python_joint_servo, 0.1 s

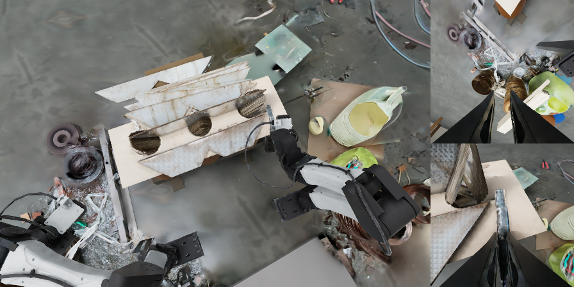R joints 13 74 7 22 21 18, 272 -249 14, 73 -20 -65, -26 -97 1, 17. L joints 52 83 79 -77 2 103, 174 461 185, 12 10 -99, -77 -62 -16, 27. Camera 81 58 892, 25 -9 -96, -36 -93 0
right.servo_j([0.224, 1.288, 0.131, 0.381, 0.372, 0.321])
right.gripper.move(0.017)
left.servo_j([0.906, 1.450, 1.373, -1.341, 0.037, 1.793])
left.gripper.move(0.027)

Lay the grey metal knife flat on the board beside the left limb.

right.servo_j([0.214, 1.141, 0.185, 0.199, 0.354, 0.321])
right.gripper.move(0.000)
left.gripper.move(0.028)
